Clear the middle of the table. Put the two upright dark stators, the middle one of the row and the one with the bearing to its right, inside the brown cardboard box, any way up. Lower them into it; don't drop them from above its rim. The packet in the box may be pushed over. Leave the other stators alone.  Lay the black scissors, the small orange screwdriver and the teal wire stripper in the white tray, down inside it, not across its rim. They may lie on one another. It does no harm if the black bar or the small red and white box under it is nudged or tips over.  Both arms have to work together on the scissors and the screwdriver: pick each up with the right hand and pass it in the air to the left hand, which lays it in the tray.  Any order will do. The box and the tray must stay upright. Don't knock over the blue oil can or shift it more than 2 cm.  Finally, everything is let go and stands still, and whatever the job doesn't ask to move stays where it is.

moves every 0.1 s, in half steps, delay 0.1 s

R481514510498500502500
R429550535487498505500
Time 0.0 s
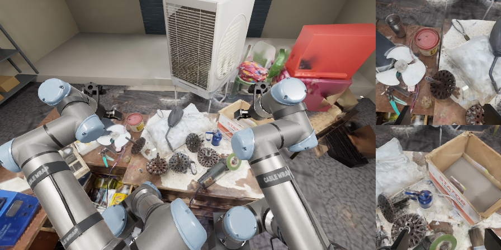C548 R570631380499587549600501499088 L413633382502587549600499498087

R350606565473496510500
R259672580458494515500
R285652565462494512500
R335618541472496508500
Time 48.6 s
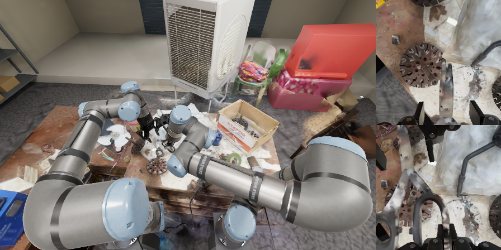C548 R479678377478595521573502568010 L455676385519597485562500579058

hold
L500502498500500500460
L500502498500500500460
L500502498500500500460
hold
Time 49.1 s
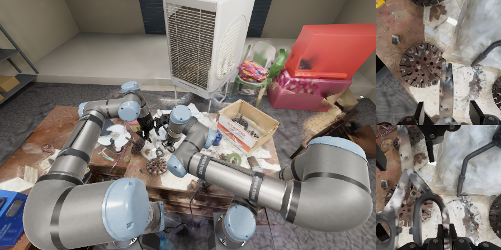C548 R479678377478595521573502568010 L455676384519597484562500579046

L500500500500500500460
L500500500500500500468
L500500500500500500481
L500500500500500500482
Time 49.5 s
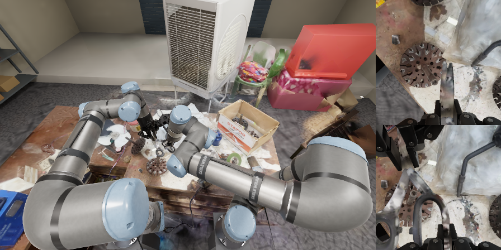C548 R479678377478595521573502568010 L455676384519597484562500579016

L500500500500500500483
L500500500500500500483
R500500500500500500519 L500500500500500500483
R500500500500500500519
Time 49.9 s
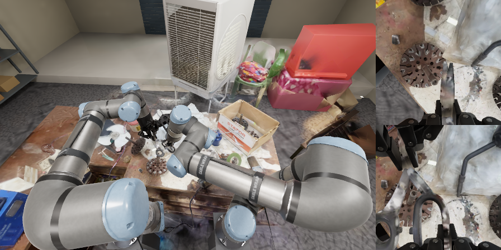C548 R479678377478595521573502568010 L455676384519597485562500579016

R503484497500500500519
R505468495500500500519
R521440490500500500506
R534416487500500500493
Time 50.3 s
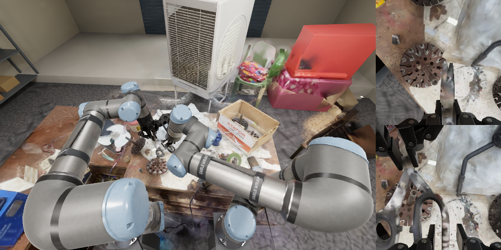C548 R480676376478595521573502568029 L455676384519597485562500579016

R551402483500500500493
R566396480500500500493
R555418483
R541444489
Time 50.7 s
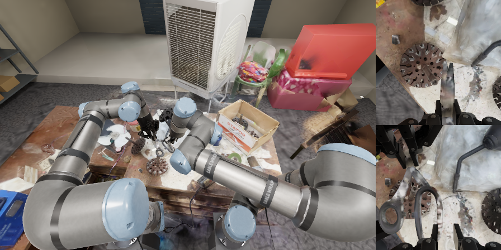C548 R486664374478595521573502568021 L455676384519597485562500579016

R524468493
R513484497
R506492499
R504494501
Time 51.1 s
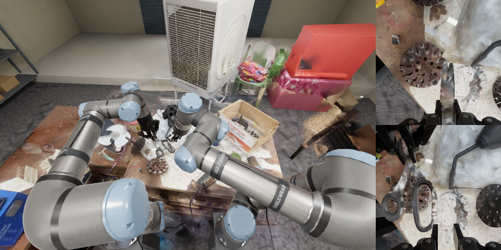C548 R489661373478595521573502568021 L455676384519597485562500579016

R502496500
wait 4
L492500508
L468498534499498504490
L427496570498496508490
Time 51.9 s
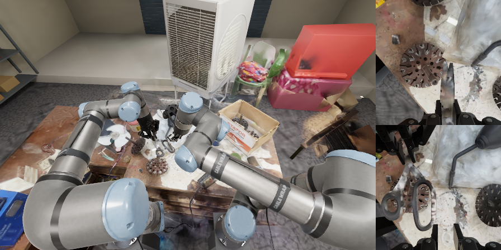C548 R489660373478595521573502568021 L455676385519597484562500579016

L374496615495492513490
L316502654494490519490
L342504631494492517490
L295514649492490519490
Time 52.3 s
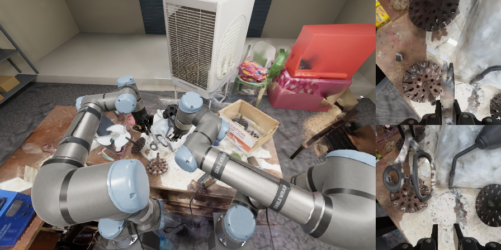C548 R489660373478595521573502568021 L440676399514598483559505581016

L245528663489488522490
L285526631490490518490
L229544641487488520490
L294538600489492514490
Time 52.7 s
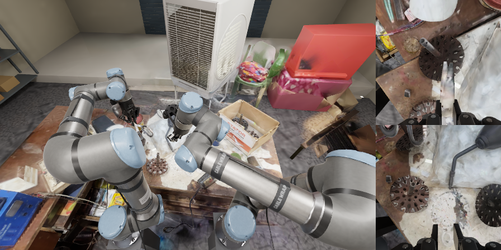C548 R489660373478595521573502568021 L414678416507598480555513583016

L233558605486490517490
L293548575489492514490
L229572577484490517490
L289558554487492513490
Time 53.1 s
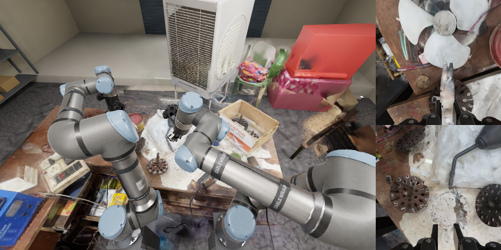C548 R489660373478595521573502568021 L386684428502597475551521584016

L227584550484490515490
L288568533487492512490
L231594520483490513490
L293574509488492510490
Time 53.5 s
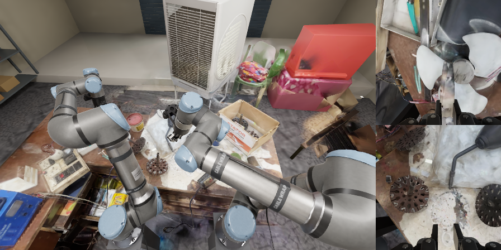C548 R489660373478595521573502568021 L357693434498595469546528584016

L247598495483490511490
L307578492488494510490
L272598476484492509490
L259610459481492510490
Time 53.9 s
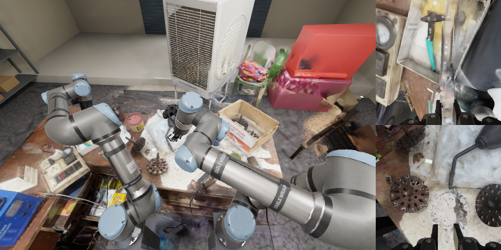C548 R489660373478595521573502568021 L330703434495593463542535584016

L305590463486492507490
L308594451484492507490
L333586451487494505490
L364572456489494504490
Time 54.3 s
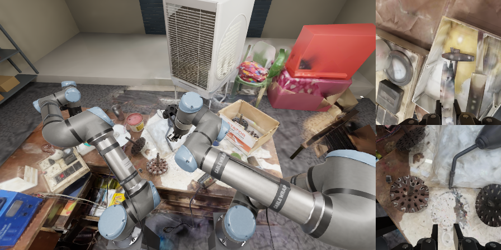C548 R489660373478595521573502568021 L306715429493590457538542583016

L405552467493496503490
L442532477
L468518487
L483508494
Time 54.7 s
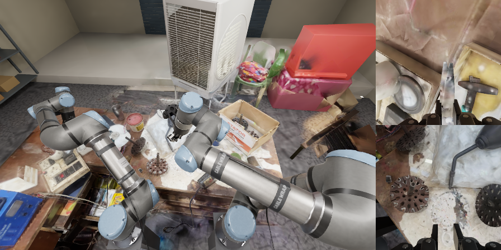C548 R489660373478595521573502568021 L295721425493589455536545582016

L490504498
L494502499
L496502499
hold
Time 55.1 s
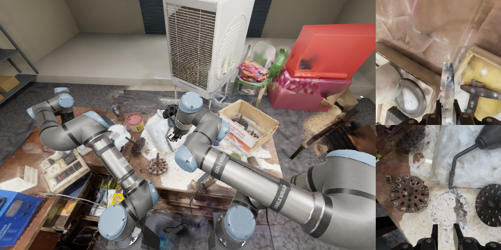C548 R489660373478595521573502568021 L294721425493589454536545582016

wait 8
L504510501503500497490
L512534503514498483490
L521564509530496468490
L531586515547494453490
L533592526561494446490
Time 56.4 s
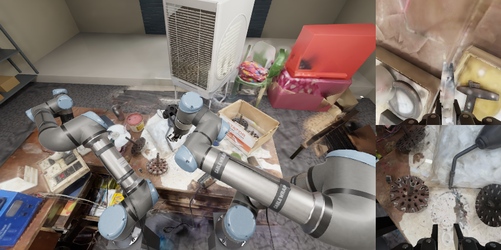C548 R489660373478595521573502568021 L295726425501592461538536585016

L530580531565494447490
L524558530557496457490
L516536522541498470490
L509518514526498483490
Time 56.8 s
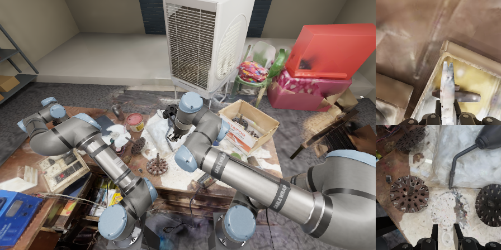C548 R489660373478595521573502568021 L299736428521596485541506591017

L506506510514500491490
L503500505507500495490
L503498503
L502496500
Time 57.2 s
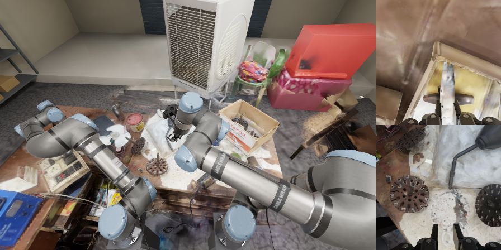C548 R489660373478595521573502568021 L299737429525596490541499591017

L502496500
L502496500
L502496500
L502496500
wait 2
L500500500500500500514
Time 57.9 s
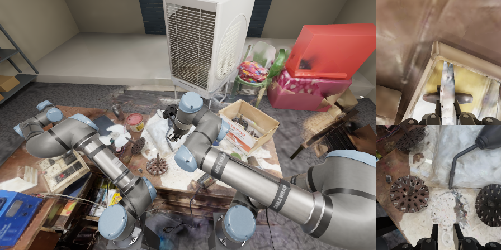C548 R489660373478595521573502568021 L299737429525596491541498591017

L500500500500500500508
L500480500500500500508
L500460500500500500508
L509420498500500500531
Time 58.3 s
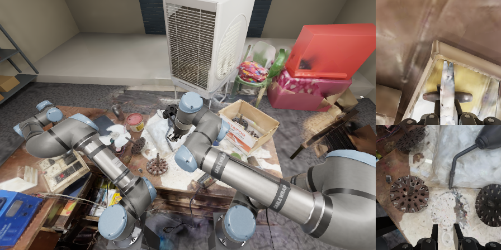C548 R489660373478595521573502568021 L300736429526596491541498591026

L515388497500500502523
L538368494500500502525
L557358490500500502525
L551390493500500500514
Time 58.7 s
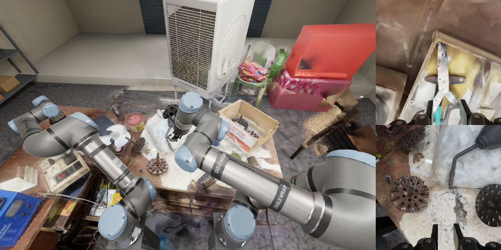C548 R489660373478595521573502568021 L302722429525596491541498591049

L541426493
L524460495
L513482499
L506492499
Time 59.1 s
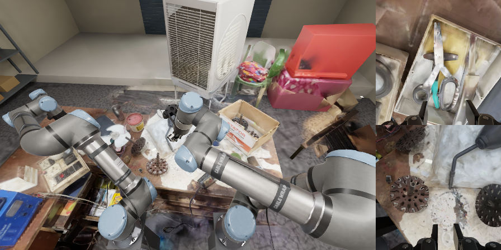C548 R489660373478595521573502568021 L307713428525596491540498591049

hold
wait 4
R512520513500502498500
R543570546500510492500
R600642586502520484500
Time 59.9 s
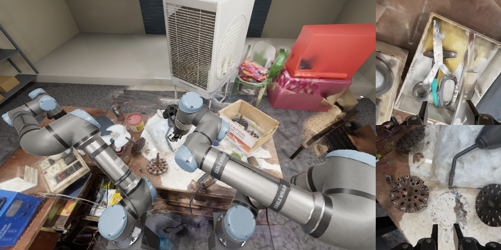C548 R489661374478595522574501568021 L307713428525596491540498591049

R671718616499530475500
R655692598499526477500
R624646570498520483500
R667672560497522479500
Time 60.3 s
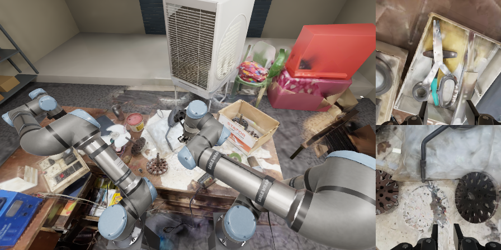C548 R506683386489597523580495559021 L307713428525596491540498591049

R723708545493528474500
R697680534495524478500
R654636518496518483500
R675642496494520482500
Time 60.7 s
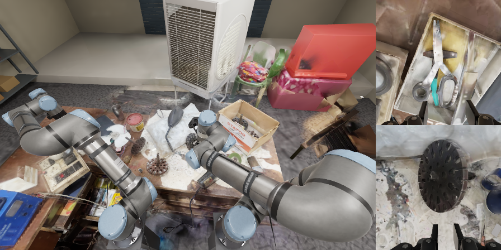C548 R528704392500598522585488552021 L307713428525596491541498591049

R685644478492522482500
R674634471491520484500
R633600472492516488500
R584562480495510493500
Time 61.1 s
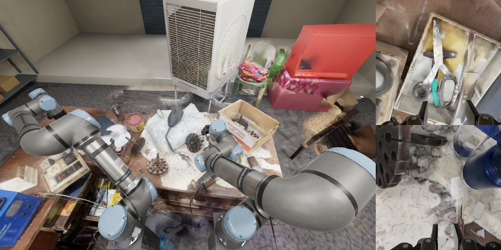C548 R548720390508598518588484545021 L307713428525596491541498591049

R546534488497506495500
R522516493
R511508496
R506504499
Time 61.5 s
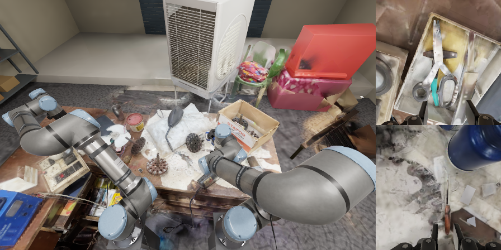C548 R553724388511598517589483543021 L307713428525596491541498591049

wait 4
R503518505
R510550512
R513566515
R512558513
